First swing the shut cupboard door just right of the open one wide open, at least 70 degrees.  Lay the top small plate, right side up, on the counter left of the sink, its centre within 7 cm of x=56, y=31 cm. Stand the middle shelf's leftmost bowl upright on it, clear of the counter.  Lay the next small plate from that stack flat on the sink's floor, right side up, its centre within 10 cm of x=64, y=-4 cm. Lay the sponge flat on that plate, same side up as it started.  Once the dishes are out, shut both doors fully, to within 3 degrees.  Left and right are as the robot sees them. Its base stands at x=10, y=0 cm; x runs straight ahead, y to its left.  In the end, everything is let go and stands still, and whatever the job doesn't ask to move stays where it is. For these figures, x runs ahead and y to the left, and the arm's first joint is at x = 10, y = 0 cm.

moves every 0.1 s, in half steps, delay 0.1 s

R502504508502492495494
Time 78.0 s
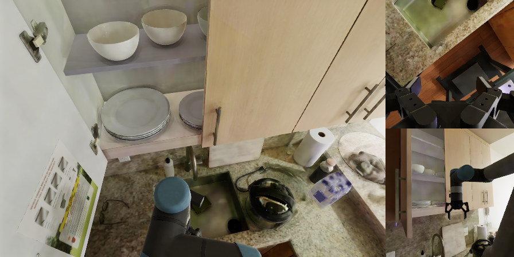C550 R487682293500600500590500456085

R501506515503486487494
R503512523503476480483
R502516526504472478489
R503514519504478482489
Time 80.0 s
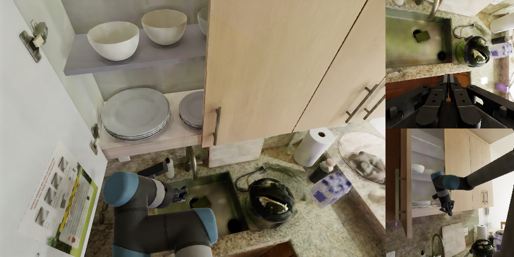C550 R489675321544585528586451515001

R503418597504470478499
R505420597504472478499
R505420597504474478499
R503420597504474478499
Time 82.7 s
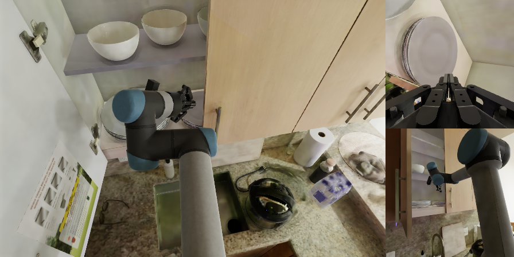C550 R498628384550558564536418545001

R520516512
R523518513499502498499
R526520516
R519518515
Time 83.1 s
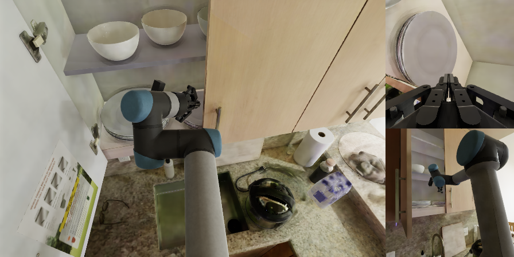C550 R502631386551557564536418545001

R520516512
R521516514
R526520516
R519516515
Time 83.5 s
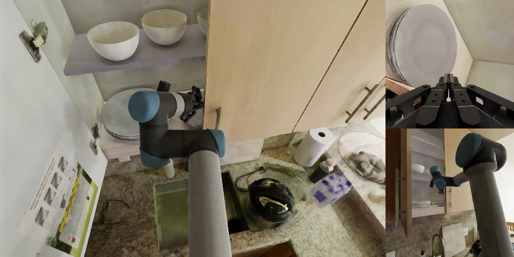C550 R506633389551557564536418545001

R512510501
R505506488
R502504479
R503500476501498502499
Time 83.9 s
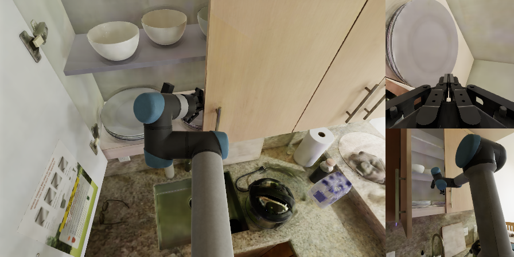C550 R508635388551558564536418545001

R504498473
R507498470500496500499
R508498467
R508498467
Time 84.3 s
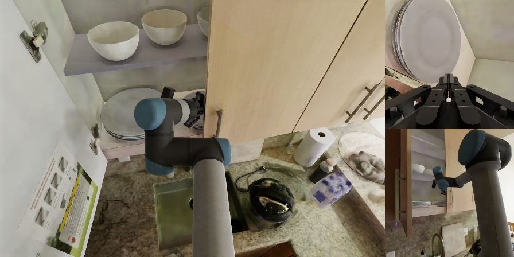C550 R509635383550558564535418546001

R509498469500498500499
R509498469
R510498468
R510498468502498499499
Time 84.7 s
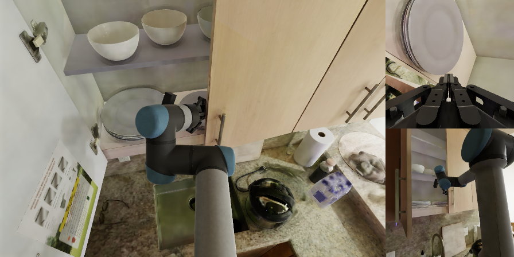C550 R510635378549558565535419547001

R510498468
R510498468
R510498468500498500499
R511498469
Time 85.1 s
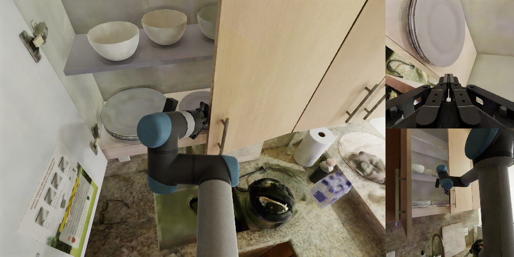C550 R512635372549557566534418546001

R513498469500496500499
R511496469
R513498469
R513498469500498500499
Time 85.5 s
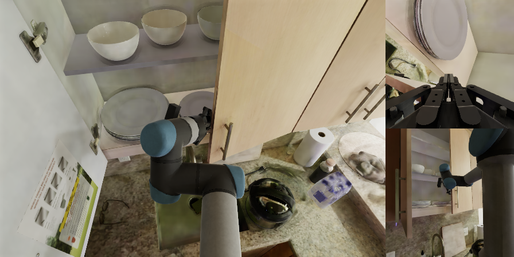C550 R514635367547558567533418547001

R515500468
R514498470
R514498470502498499499
R514498470
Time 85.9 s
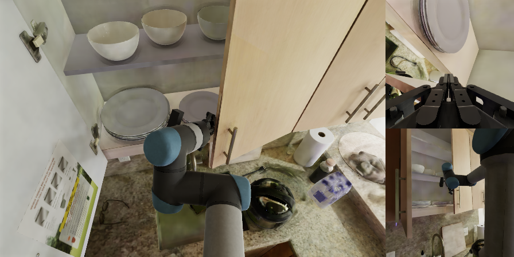C550 R516635361547558567533418548001

R516498469500496500499
R515498472
R517498471
R517500471500498500499
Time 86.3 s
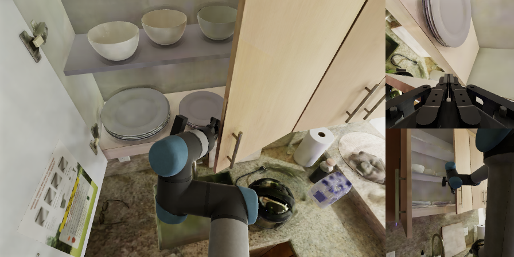C550 R519635356545558568532418548001

R518500470
R517500471
R517500471502498499499
R517500471
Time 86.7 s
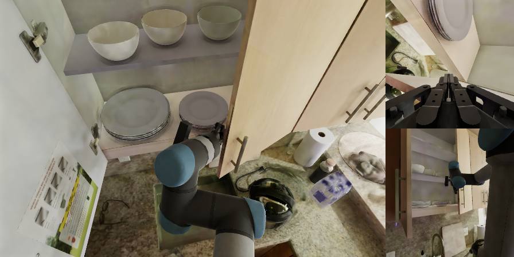C550 R522635351545558568531418549001

R519500472500496500499
R518498473
R518500473
R518500473500498500499
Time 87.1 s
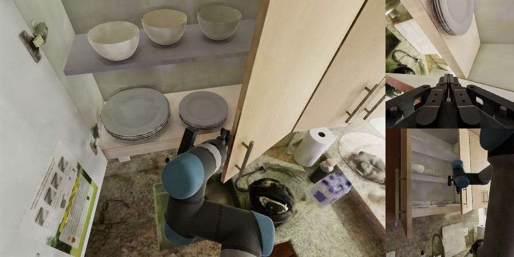C550 R525635345543558569530418549001

R520500474
R520500474
R520500474500498500499
R520502474
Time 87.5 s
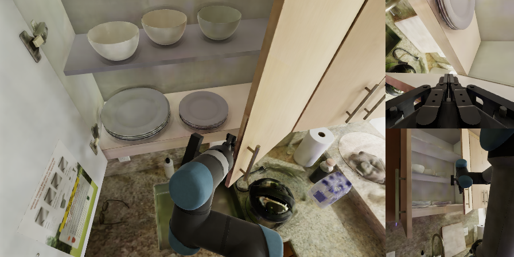C550 R528635341543558570530418549001

R521500476500496500499
R521502476
R521500476
R521502476500498500499
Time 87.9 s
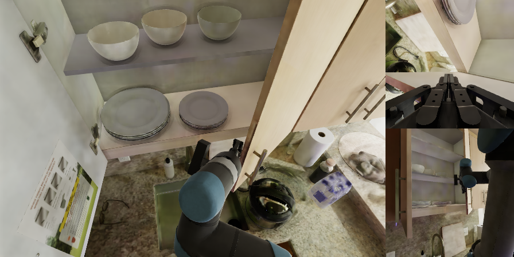C550 R532635337541557571529418550001

R523500475
R523502475500496500499
R522502477
R522502477
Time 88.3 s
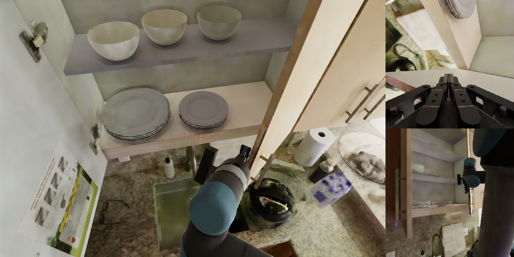C550 R536634332540557571528418550001

R523500479500498500499
R524500476
R525502478500496500499
R525502478
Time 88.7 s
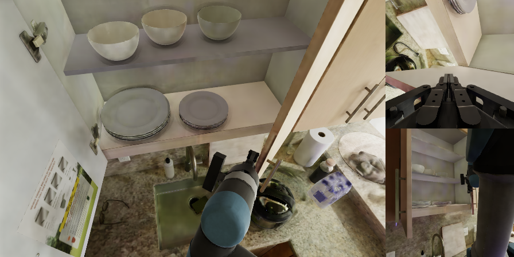C550 R541634328539557572528418550001

R526502480
R523502479498498501499
R526502480
R526502480500496500499
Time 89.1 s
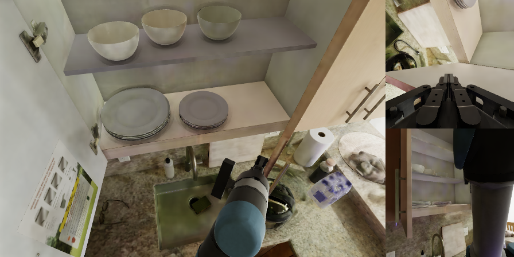C550 R545634325538557572527418551001

R527500482
R524502481
R525500483498498501499
R527502482
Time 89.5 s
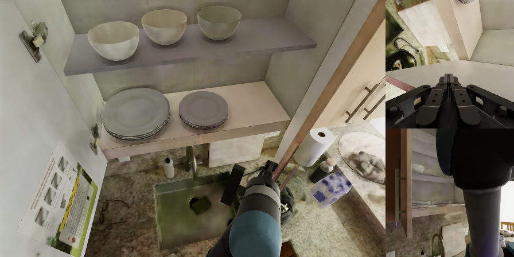C550 R550635321537557573526418551001

R528500481500496500499
R527500482
R528500484
R528500484500498500499
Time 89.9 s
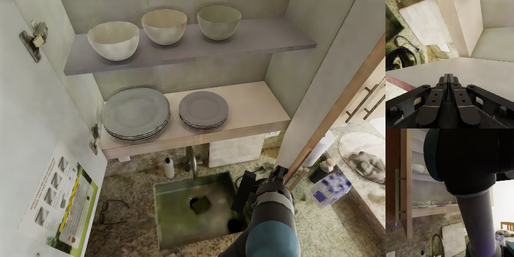C550 R555634318536557574525418551001

R528500484
R528500484500496500499
R527502486
R528500485
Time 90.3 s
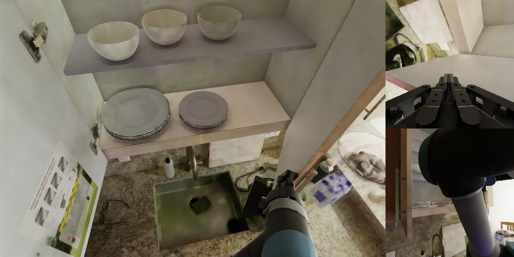C550 R560635315535557574524418552001

R529498487500498500499
R531498486
R529498487500496500499
R529498487
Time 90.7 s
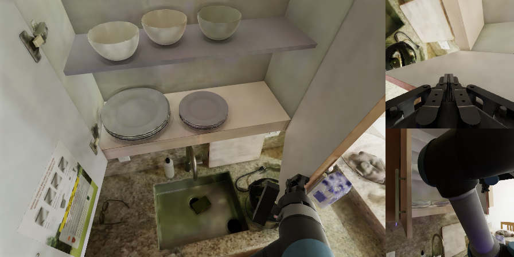C550 R565635312534557575524418552001

R530498489
R530498489500498500499
R530498489
R532498488500496500499
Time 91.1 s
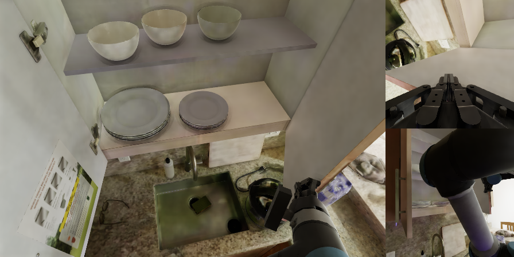C550 R570635310532557575523418552001

R533498490
R533498490
R532498492500498500499
R532500492
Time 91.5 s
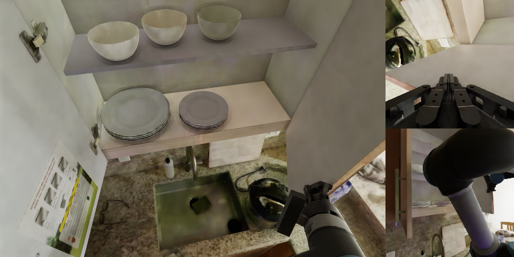C550 R577635308531557576522418553001

R532500492500496500499
R532498492
R532498492
R533498494500498500499
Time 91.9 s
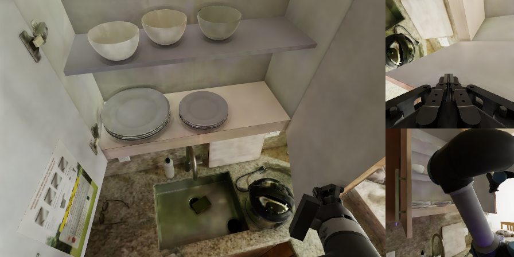C550 R582635307530557576521418553001

R533498494
R533498494500496500499
R533498494
R533498494
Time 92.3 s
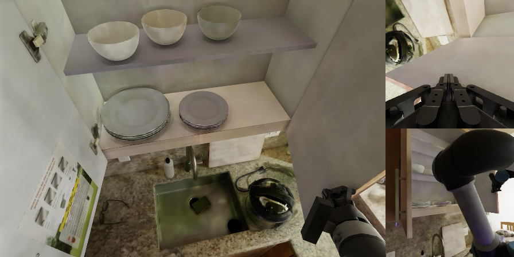C550 R587635306529557577521418554001

R534498496500498500499
R534498496
R535498498499496498499
R533498499
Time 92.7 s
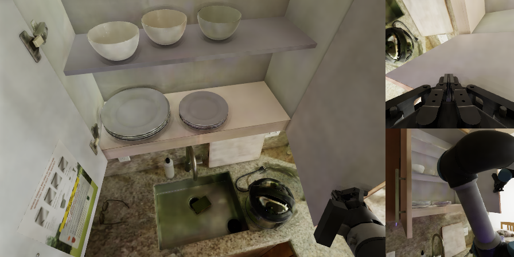C550 R593635305528557577520418554001

R533498499500496500499
R532498497
R524498499
R490478498
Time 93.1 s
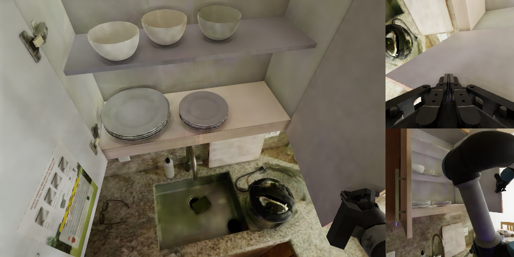C550 R599635305526558577519418554001

R460458500
R448448500499498498514
R455456501499498498512
R460460500500500500525
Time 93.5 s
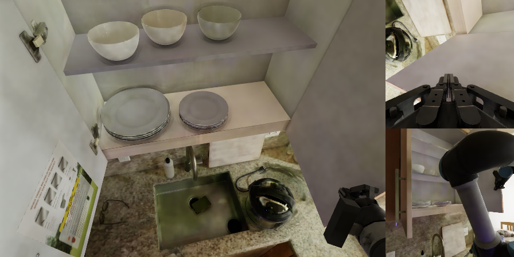C550 R592628304526558577518418555013

R460460500500500500513
R474472502500500500512
R488486502
R498496501
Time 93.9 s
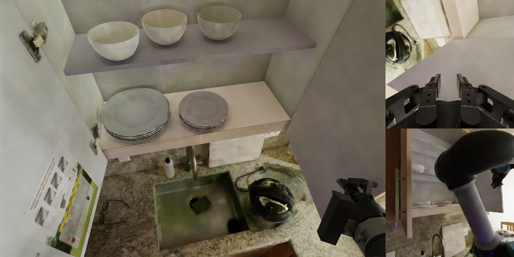C550 R588623304526558577519418554026

R498498501
hold
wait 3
R497502508
R491508530500494500500
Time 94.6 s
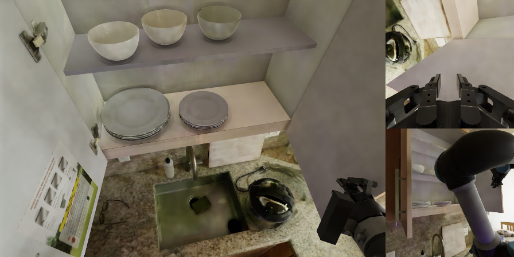C550 R587623304526558577519418555026

R480518562498486501500
R465530594496478502500
R447540624496472502500
R423548648496470502500
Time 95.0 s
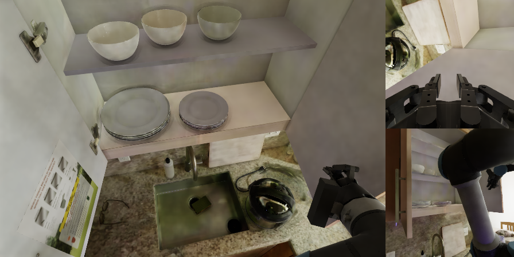C550 R583626317519559579514419557026

R397554663497466499500
R370560671497466499500
R346564669500466500500
R327566661501468502500
